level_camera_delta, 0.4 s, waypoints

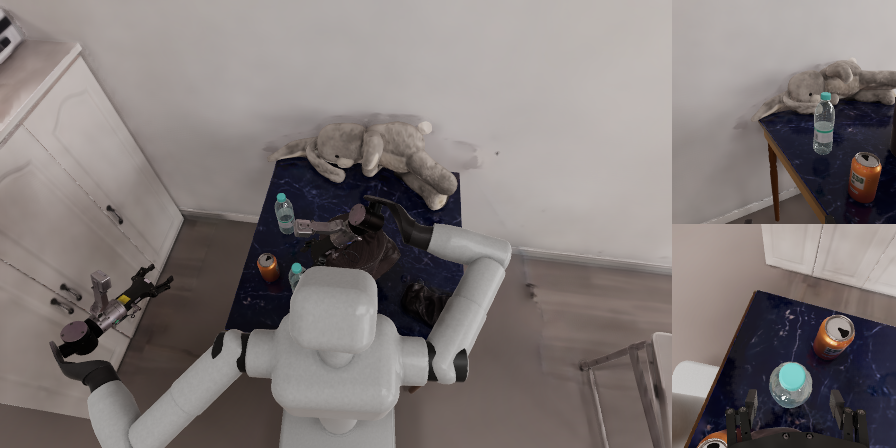R -100 1012 515, -69 72 -11, -16 0 99, 70. L -541 1026 477, 48 28 83, 86 1 -50, 71. Camera 1263, -1 84 54, 100 1 0

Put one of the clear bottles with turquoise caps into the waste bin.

R469540496500499500481
